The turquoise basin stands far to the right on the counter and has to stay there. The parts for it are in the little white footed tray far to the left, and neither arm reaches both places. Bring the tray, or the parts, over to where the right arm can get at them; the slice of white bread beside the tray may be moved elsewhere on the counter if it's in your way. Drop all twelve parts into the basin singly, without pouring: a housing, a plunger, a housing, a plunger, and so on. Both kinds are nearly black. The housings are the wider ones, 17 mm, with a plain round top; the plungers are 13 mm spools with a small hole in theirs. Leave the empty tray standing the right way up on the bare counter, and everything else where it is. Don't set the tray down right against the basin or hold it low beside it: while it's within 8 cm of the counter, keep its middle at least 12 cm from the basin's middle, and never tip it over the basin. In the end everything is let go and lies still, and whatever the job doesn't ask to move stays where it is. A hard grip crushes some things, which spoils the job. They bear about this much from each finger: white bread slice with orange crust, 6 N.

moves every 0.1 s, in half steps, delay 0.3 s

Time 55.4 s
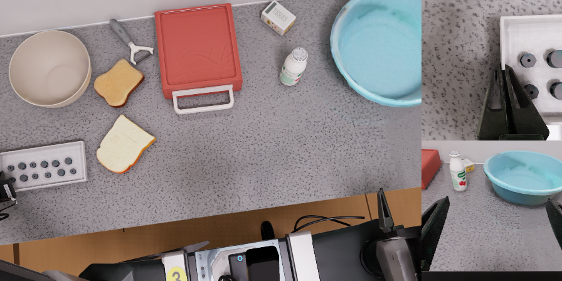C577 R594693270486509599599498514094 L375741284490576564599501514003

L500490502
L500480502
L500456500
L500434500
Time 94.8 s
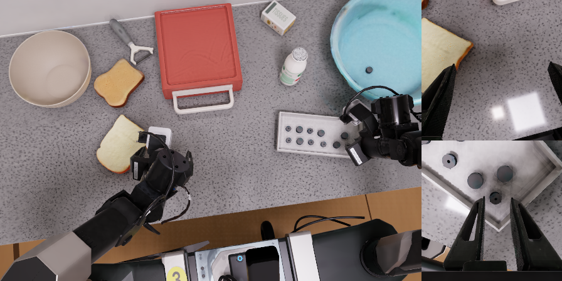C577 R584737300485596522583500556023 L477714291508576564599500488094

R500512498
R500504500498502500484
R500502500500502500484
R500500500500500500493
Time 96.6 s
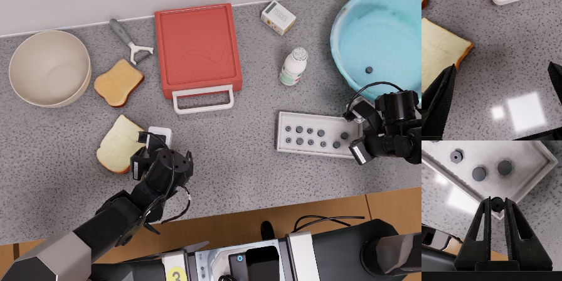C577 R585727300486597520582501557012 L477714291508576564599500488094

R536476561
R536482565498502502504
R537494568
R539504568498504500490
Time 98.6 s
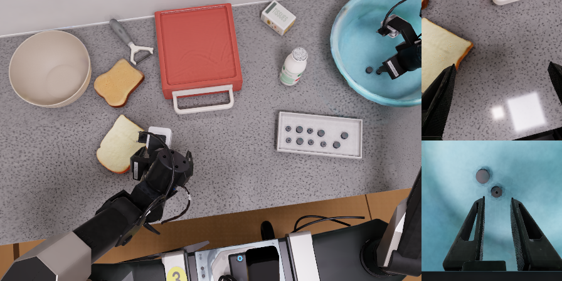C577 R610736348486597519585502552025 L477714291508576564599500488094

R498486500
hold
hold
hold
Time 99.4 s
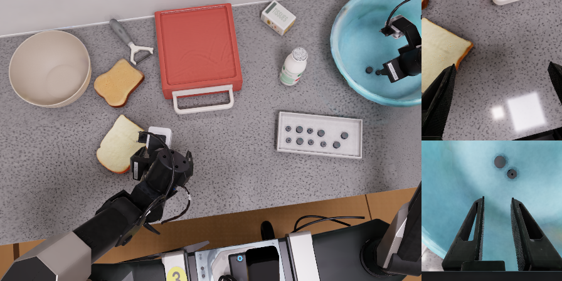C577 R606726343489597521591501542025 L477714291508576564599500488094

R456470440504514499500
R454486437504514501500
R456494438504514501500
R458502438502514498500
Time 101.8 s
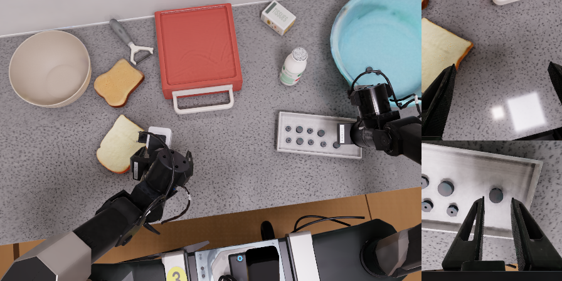C577 R583734307500597525600500502025 L477714291508576564599500488094

hold
R500520500
R500538502
R500540498
R501532496
R500520498
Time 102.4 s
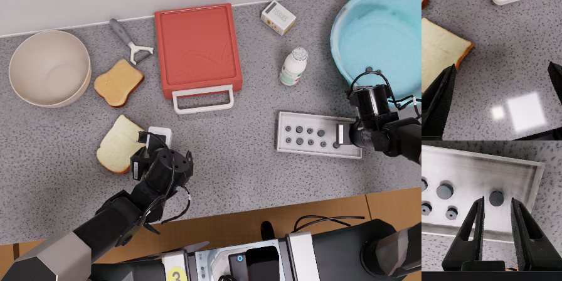C577 R583737307499596526600500502025 L477714291508576564599500488094

R500512498
R500506498500500500485
R500502498500500500485
R500500498500500500491
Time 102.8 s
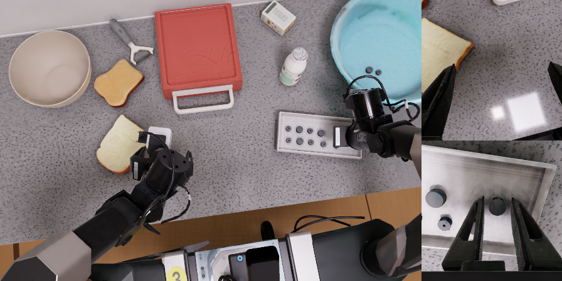C577 R583741307500597525600500502025 L477714291508576564599500488094

R500500498500500500494
R500500498500500500495
R500500498500500500495
R500452500500500500504
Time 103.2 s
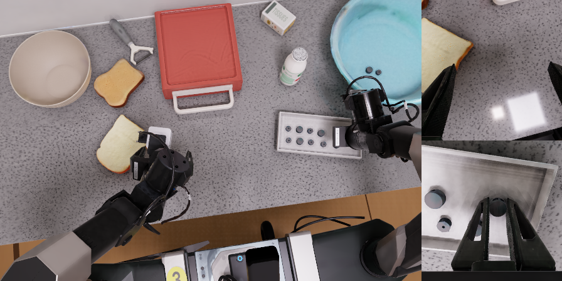C577 R583741307500597526600500502015 L477714291508576564599500488094

R500402500
R496416512506500503500
R494456513510500503500
R500492502
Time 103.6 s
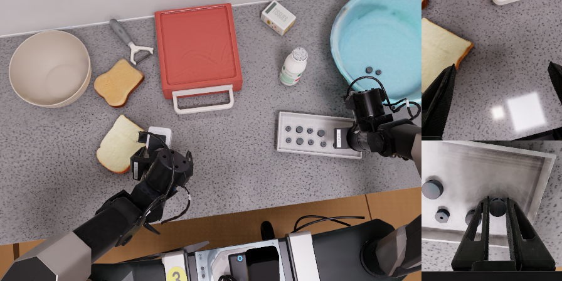C577 R583735305501598521600498502015 L477714291508576564599500488094

hold
hold
R520470529
R545442556
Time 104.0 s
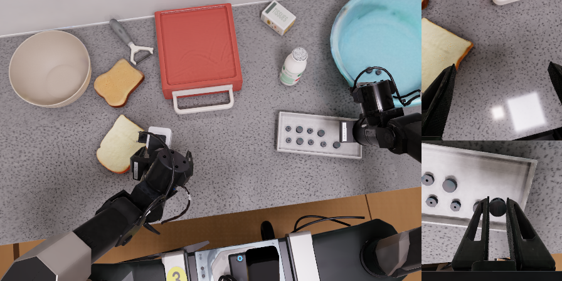C577 R583729307500597525600499502015 L477714291508576564599500488094

R553438572504506501500
R550454561502510500500
R549472555500506500500
R549480559
R552494561498506502500
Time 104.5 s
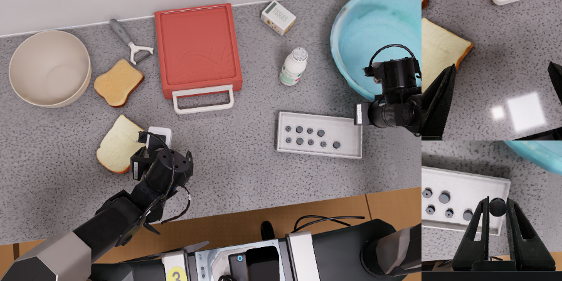C577 R590719317500597526600499502015 L477714291508576564599500488094

R554506562498506502500
R555512560498506500500
R551524555
R547534555
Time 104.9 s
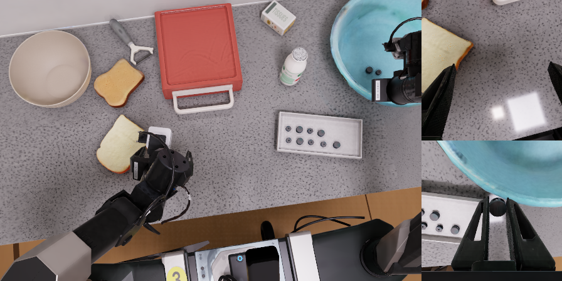C577 R599715328500596527600500502015 L477714291508576564599500488094

R544552548
R541562544
R539564541496504501500
R537564539
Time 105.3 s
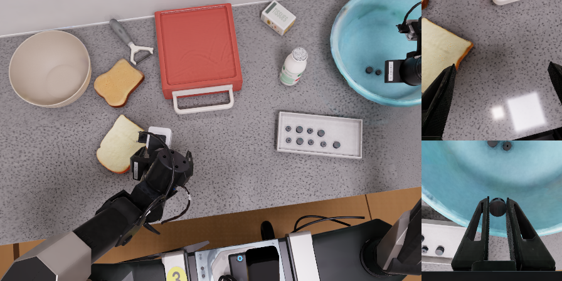C577 R607719339501596527600499500015 L477714291508576564599500488094

R535566539
R527554528
R520540519
R511528510498502500514
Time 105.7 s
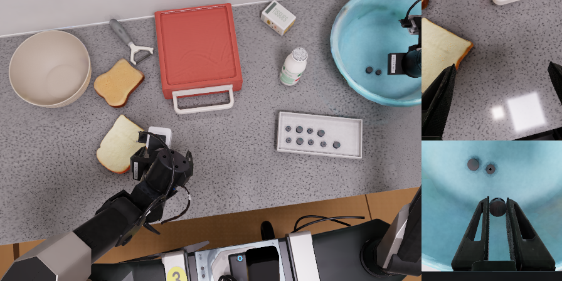C577 R613730346501597526600500499015 L477714291508576564599500488094

R505520505500502500509
R476474485500486500500
R448432463500472500500
R457436476504480501500
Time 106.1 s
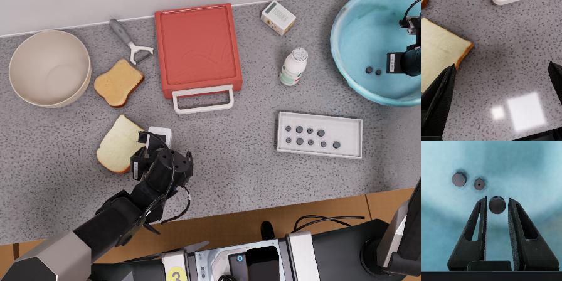C577 R615736349501597525600500498025 L477714291508576564599500488094

R478460495508492501500
R496488501
hold
hold
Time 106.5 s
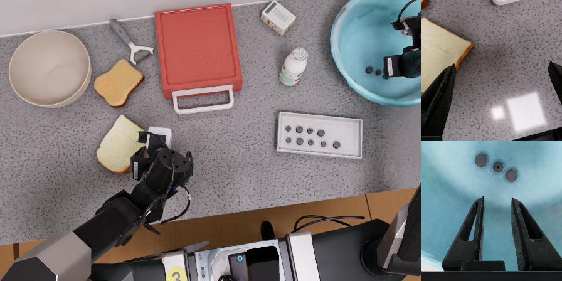C577 R609727344498597525600500510025 L477714291508576564599500488094

R472466482500486500500
R444434462500472500500
R433430457502470500500
R434442463506474501500
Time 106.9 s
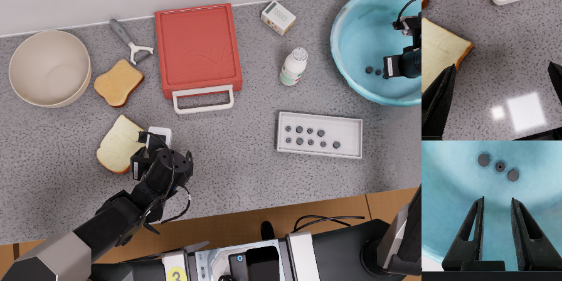C577 R608727342497597523599500513025 L477714291508576564599500488094

R435470457504476501500
R432488453502476500500
R431492455502476500500
R433498455502476500500
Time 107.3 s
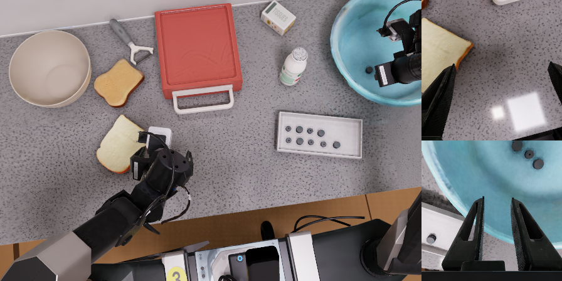C577 R596717334493597523595500531025 L477714291508576564599500488094

R435502455502476500500
R435508455502476500500
R435514457502476500500
R437518455502476500500
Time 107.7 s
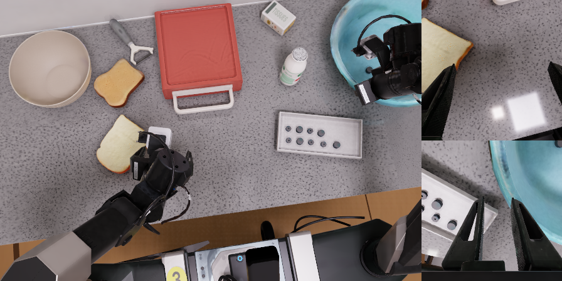C577 R584718325488597521589501545025 L477714291508576564599500488094

R437520455502476500500
R439522456500476500500
R445520460500478500500
R461514473500486498500
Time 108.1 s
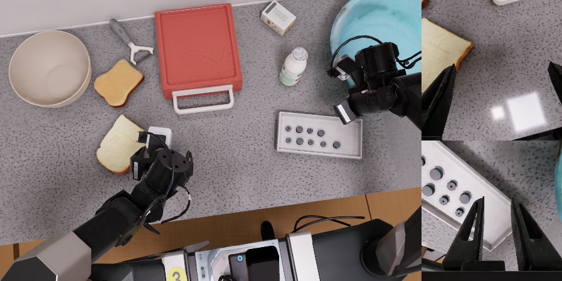C577 R572722317485597520581501558025 L477714291508576564599500488094

R474520480502490498500
R480526487502492500500
R486528486
R489524490500496500500
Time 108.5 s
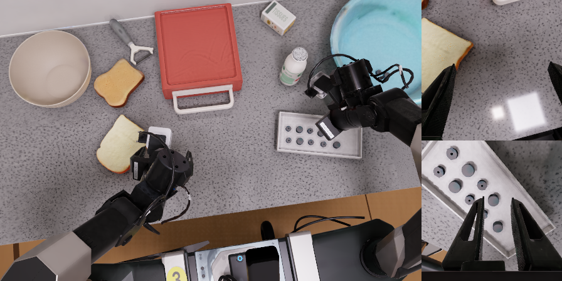C577 R564726312483597519575500567025 L477714291508576564599500488094

R491520491
R495514495
R498512498
R500514500
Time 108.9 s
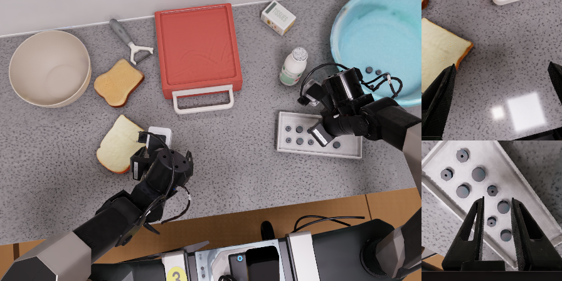C577 R562730310482596519573500569025 L477714291508576564599500488094

R500518498
R500518498
R500516498
R500510500
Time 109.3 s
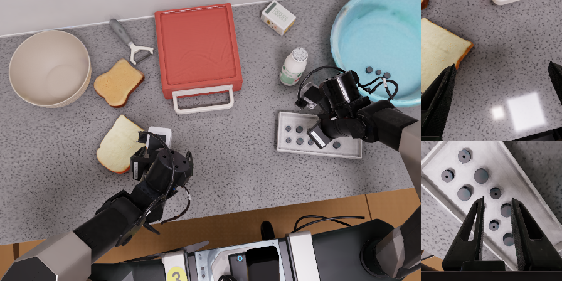C577 R562732310481596519572500569025 L477714291508576564599500488094

R500504500
hold
hold
hold
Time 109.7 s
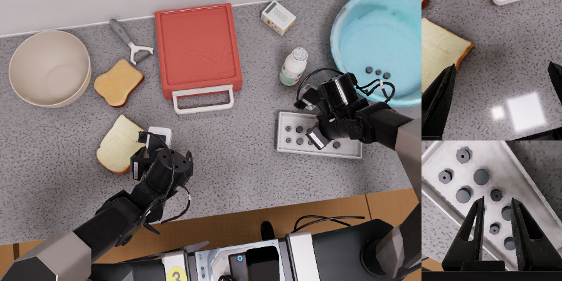C577 R562734310482597519572500569025 L477714291508576564599500488094

R500518500
R498536502
R500538498
R501534496
R500520498
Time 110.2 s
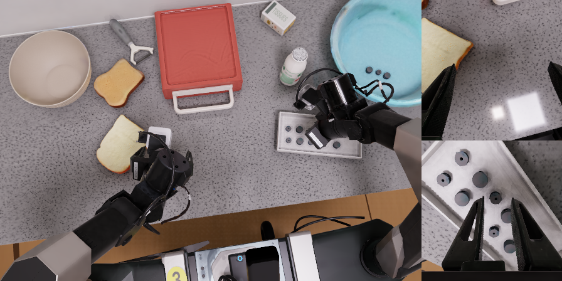C577 R561737310481596520573500569025 L477714291508576564599500488094

R500512498
R500506500498498500483
R500502500498498500483
R500500500500500500492
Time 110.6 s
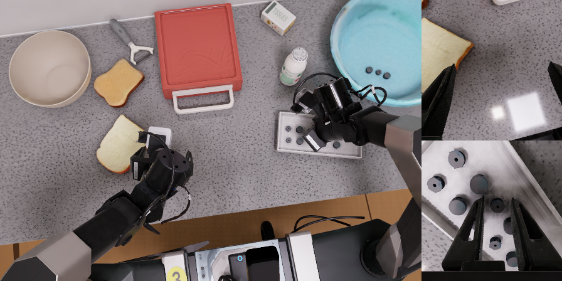C577 R561741310482597519573500569025 L477714291508576564599500488094

R502500500500500500495
R500500500500500500495
R500500500500500500495
R500450500
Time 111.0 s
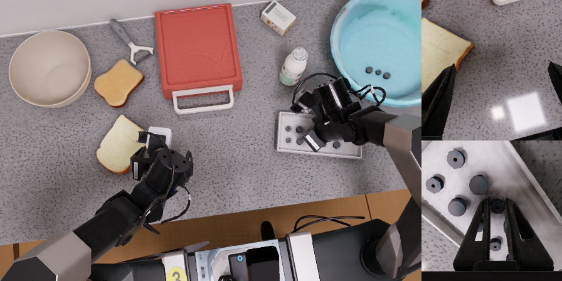C577 R561741310482597518572500569013 L477714291508576564599500488094

R500402500
R497418508506500503490
R495458509508500503490
R500492498
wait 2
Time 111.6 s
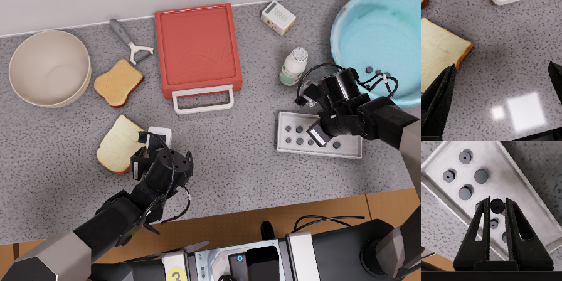C577 R562729310482597518572500569013 L477714291508576564599500488094

hold
R522470529
R545442556
R553440572504506501490
R552454563502506500490
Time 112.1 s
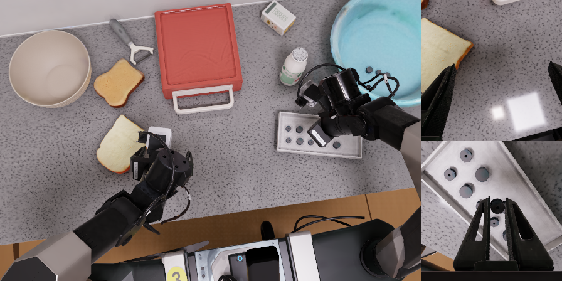C577 R562728310483597516571501571013 L477714291508576564599500488095

R551472557
R552480561
R554494564
R554504564
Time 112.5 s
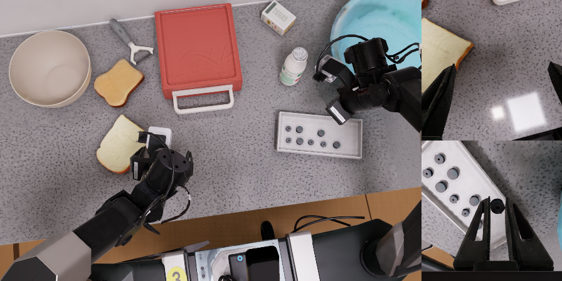C577 R571717322482597518571500571013 L477714291508576564599500488095

R554510562
R556512562
R556514564
R554526562
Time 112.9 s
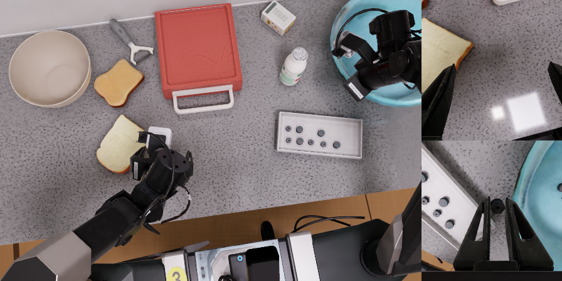C577 R580714334482597519571499571013 L477714291508576564599500488095

R553538559
R549552553
R546562548
R541572540
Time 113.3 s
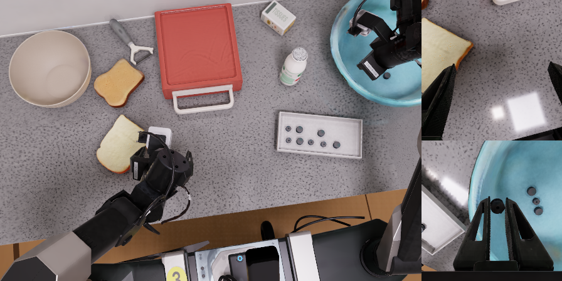C577 R589716345482596520571499570013 L477714291508576564599500488095

R537574537
R535574537
R529558528
R522544519
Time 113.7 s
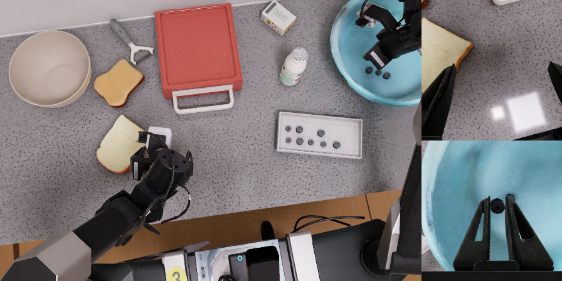C577 R596726354482597519572499570013 L477714291508576564599500488095

R513530510500502502514
R505522505500502502513
R487472474500508500509
R472426452500514500500
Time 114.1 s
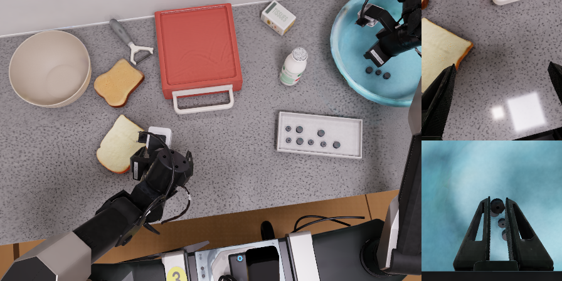C577 R599735358482597518572500569016 L477714291508576564599500488095

R476426465504508499500
R487450492508500499500
R498482500
hold
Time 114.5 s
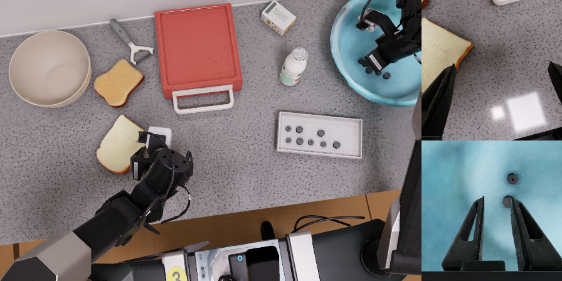C577 R596728352483597518576502565025 L477714291508576564599500488095

hold
R483468474500506500500
R467436447500514500500
R456430440504510499500
R455440442508508499500
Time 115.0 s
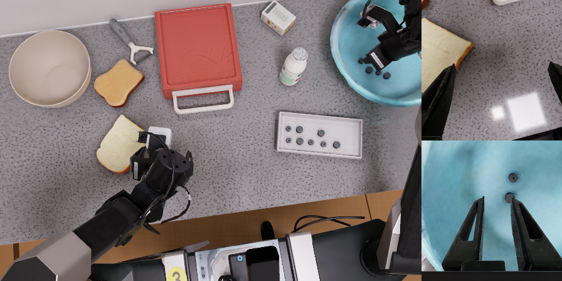C577 R596726350483597518578502562025 L477714291508576564599500488095

R456466440506508501500
R456482436504506501500
R456488436504506501500
R456496438504506501500
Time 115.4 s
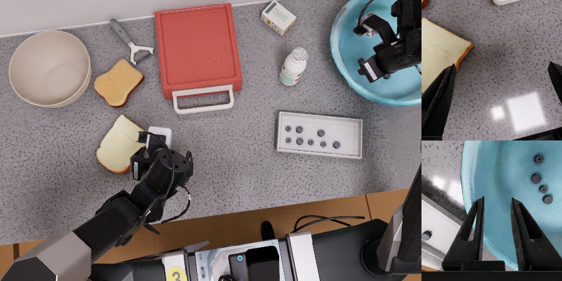C577 R588718339486597520584501555025 L477714291508576564599500488095

R456500438504506499500
R456506438504506499500
R456512440504506501500
R458518440502506502500
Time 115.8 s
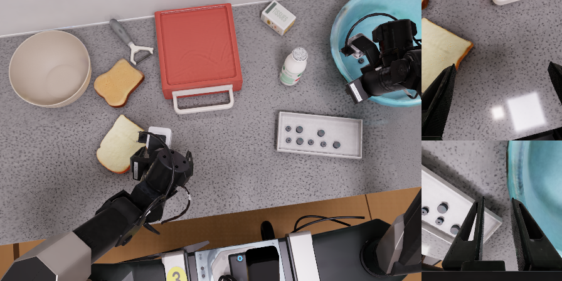C577 R580720326488597520588501548025 L477714291508576564599500488095

R460520440502504500500
R474510464
R477512473502500500500
R481520477
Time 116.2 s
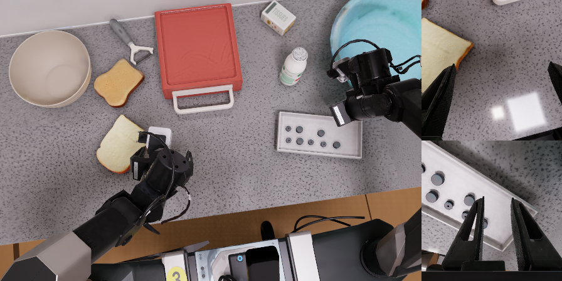C577 R573724315490597522591500542025 L477714291508576564599500488095

R480524471500500500500
R487516480
R491516491
R496518497
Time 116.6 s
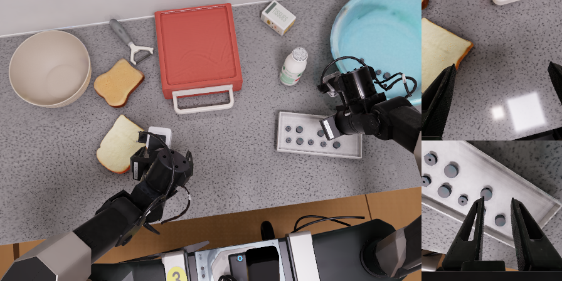C577 R570728310490597522591500541025 L477714291508576564599500488095

R498518498500502500500
R500516498
R500516498
R498518498
